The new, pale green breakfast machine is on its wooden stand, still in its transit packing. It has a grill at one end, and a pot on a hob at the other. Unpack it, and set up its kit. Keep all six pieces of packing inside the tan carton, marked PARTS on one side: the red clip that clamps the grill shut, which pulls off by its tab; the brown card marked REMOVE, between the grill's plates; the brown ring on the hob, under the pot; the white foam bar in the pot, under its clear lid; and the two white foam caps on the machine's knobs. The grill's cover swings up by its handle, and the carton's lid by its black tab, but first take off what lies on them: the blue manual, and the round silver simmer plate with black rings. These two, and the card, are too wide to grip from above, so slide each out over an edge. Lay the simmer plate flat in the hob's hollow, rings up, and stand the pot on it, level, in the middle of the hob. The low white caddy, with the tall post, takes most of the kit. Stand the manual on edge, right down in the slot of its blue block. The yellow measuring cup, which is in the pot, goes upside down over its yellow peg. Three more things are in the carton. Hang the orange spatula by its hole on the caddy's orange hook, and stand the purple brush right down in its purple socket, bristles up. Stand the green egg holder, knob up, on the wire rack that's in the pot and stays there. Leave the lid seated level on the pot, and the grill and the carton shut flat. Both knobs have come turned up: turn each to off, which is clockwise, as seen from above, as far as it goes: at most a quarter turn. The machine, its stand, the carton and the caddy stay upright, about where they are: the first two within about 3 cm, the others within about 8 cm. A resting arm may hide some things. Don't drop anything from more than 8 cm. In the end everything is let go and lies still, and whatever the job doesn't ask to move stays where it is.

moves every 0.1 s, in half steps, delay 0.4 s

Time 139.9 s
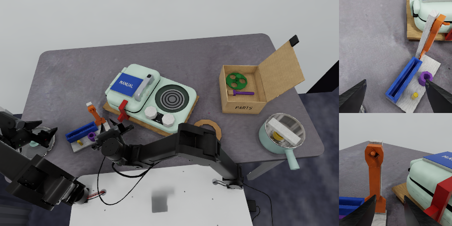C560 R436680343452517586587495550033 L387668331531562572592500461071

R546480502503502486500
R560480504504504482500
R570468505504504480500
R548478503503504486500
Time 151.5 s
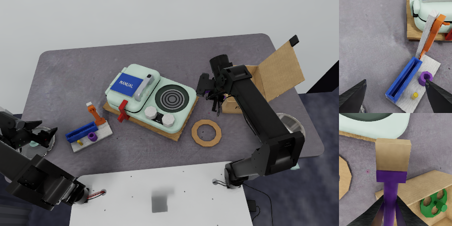C560 R540672368495589546529457586014 L387668331531562572592500461071

R434472478526510519490
R457476490519510514490
R457478490519510514490
R445476483523510514490
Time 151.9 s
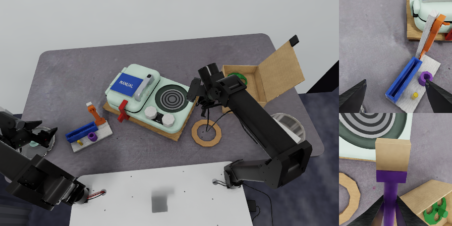C560 R531670364492584554534451581014 L387668331531562572592500461071

R434470478526510519490
R457476490521512516490
R457478492519512516490
R443478485520512518490
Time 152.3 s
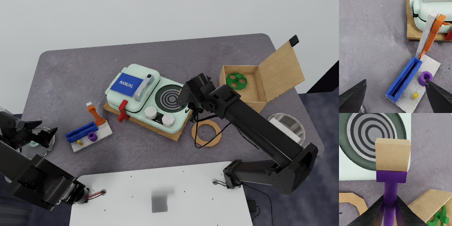C560 R520667359487577562540447575014 L387668331531562572592500461071

R432476479522510522490
R455480490516510518490
R454482494516510518490
R441482488516510520490
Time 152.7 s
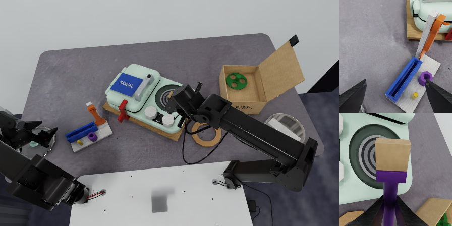C560 R510665355483569570547443568014 L387668331531562572592500461071

R427480483518510524490
R453480491514510519490
R452482495514510521490
R438484492514508523490
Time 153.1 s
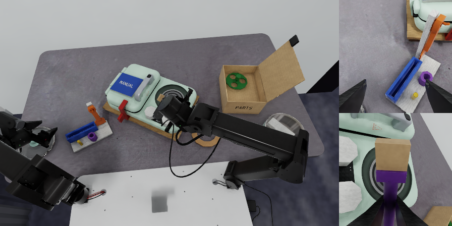C560 R499664351479562576553442562014 L387668331531562572592500461071

R425486487514506525490
R450484493512508521490
R450486495510508521490
R438490494510506525490
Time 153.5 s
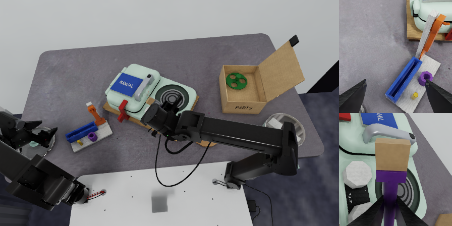C560 R488664348476556580560444557014 L387668331531562572592500461071

R425494489507504527490
R448490495508506521490
R450492497506506523490
R440498498506504525490
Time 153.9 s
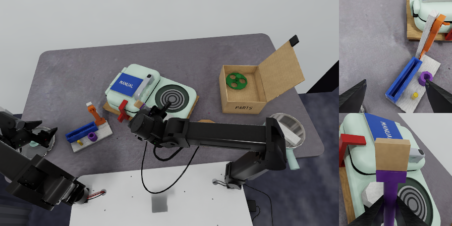C560 R476665345471550582566449554014 L387668331531562572592500461071

R424502495503502526490
R448496497504502520490
R450496497502502522490
R438502496502502524490
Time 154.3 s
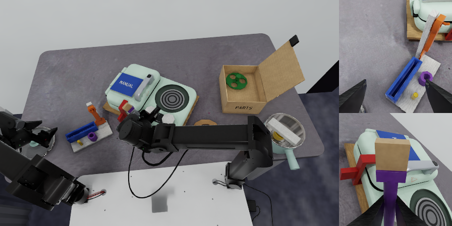C560 R463667343466545582572457554014 L387668331531562572592500461071

R424510495502500526490
R448502495500500520490
R448500497500500522490
R436502496500500524490
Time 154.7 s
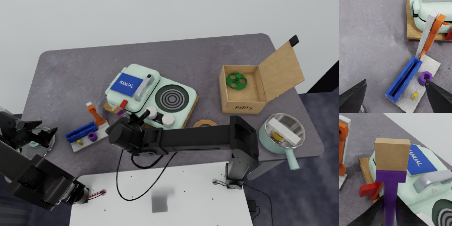C560 R454669342461542582576464554014 L387668331531562572592500461071

R422512493500500526490
R448504495500500520490
R448502495500500522490
R436504496500500524490
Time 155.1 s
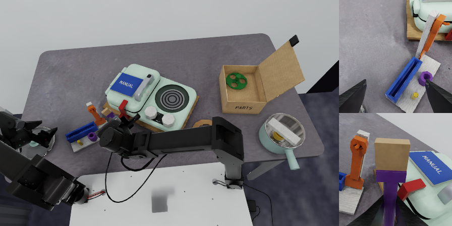C560 R443673341456539581578473556014 L387668331531562572592500461071

R424514493498498526490
R450506495498500518490
R452502495500500520490
R448502495500500520490
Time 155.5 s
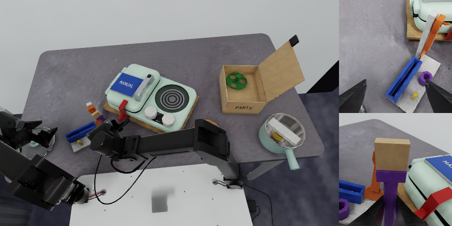C560 R431676340451535580580482557014 L387668331531562572592500461071

R448508495500500518490
R458506496500500516490
R466500497500500516490
R476498498499500512490
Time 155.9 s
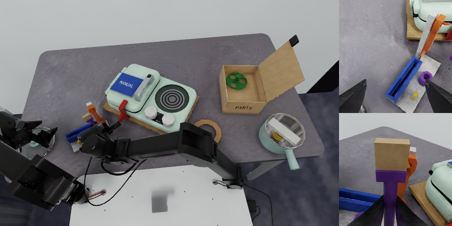C560 R421679339446531578580491559014 L387668331531562572592500461071

R484502498499502508490
R488506499501502506490
R490510499501502506490
R490508499501502506490
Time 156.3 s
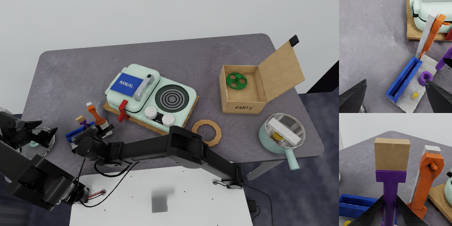C560 R414681338443528577580497560014 L387668331531562572592500461071

R490506499501502506490
R490506499501502506490
R494504499501502506490
R496498500501502506490
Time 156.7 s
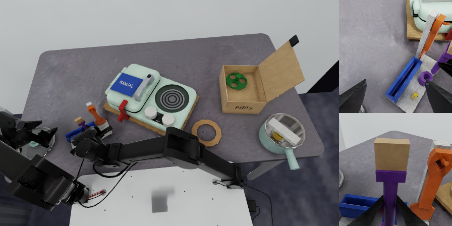C560 R413684338443528577580498560014 L387668331531562572592500461071

R498494500
hold
hold
hold
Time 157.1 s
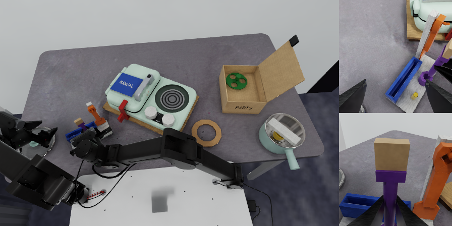C560 R412685338442527577580499560014 L387668331531562572592500461071

R498506500
R500516502
R502524504
R501524506
R501520506
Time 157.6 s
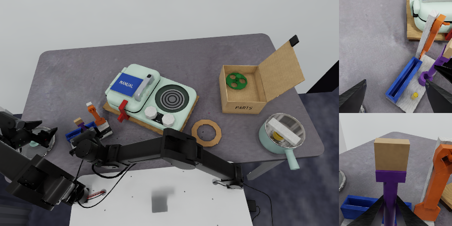C560 R411685338442526577580501560014 L387668331531562572592500461071

R501516506
R502516504
R504516504
R502524504
